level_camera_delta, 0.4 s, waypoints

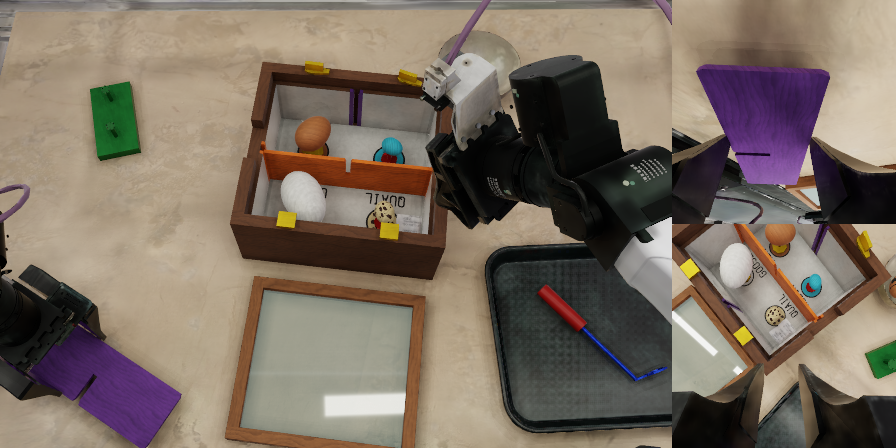R 125 640 323, -50 71 50, 71 0 71, 33. L -328 811 173, 2 100 -4, 53 2 85, 76. Camera 855, 0 92 40, 100 0 0

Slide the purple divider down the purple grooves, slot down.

R428483428460517528501 L591431514517518467489
